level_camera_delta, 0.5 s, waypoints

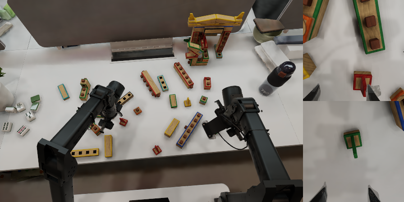R 296 772 289, 15 98 15, -41 -8 91, 44. L -191 822 328, -10 99 4, 34 0 94, 48. Camera 903, -2 89 46, 100 2 0

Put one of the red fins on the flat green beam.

R499497501501500501500 L538520515495507490501
